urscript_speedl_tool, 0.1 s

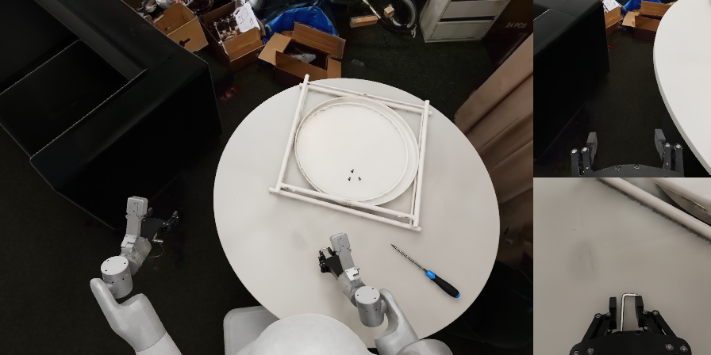R 188 1074 198, -26 72 65, 93 0 37, 22. L -312 977 296, 14 59 79, 99 -4 -15, 71. Camera 1113, 0 92 39, 100 0 0

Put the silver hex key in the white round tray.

speedl(in_tool([0.006, -0.002, -0.001, 0.00, 0.00, 0.00]), a=5) # right
rq_move(175) # right
speedl(in_tool([0.000, 0.000, 0.000, 0.00, 0.00, 0.00]), a=5) # left
rq_move(0) # left
